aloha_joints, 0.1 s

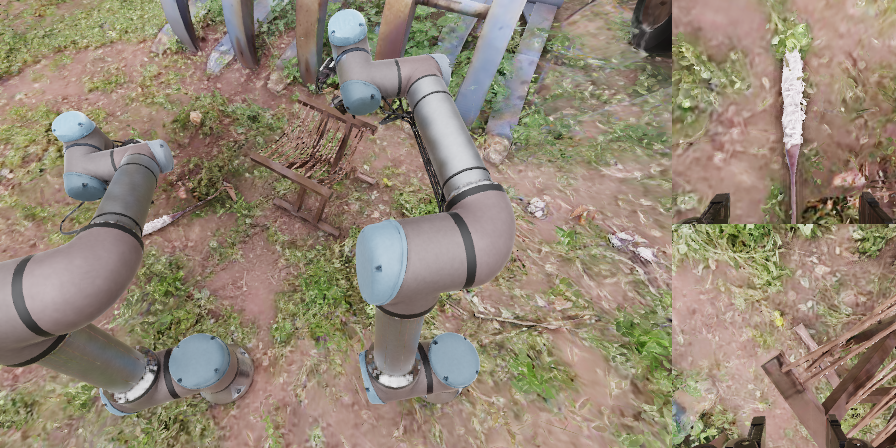R joints 99 -76 76 -106 -100 -14, 641 -94 373, 31 -13 -94, -34 91 -24, 45. L joints 106 -84 107 -119 -93 77, 482 549 215, 13 -2 -99, 86 50 11, 88. Camera -145 -40 1075, 51 2 -86, 0 -100 -2
[1.854, -1.472, 1.860, -2.084, -1.622, 1.336, 1.00, 1.735, -1.332, 1.330, -1.852, -1.753, -0.241, 0.51]

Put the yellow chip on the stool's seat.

[1.854, -1.472, 1.860, -2.084, -1.622, 1.336, 1.00, 1.522, -1.207, 1.175, -1.638, -1.636, 0.081, 0.51]
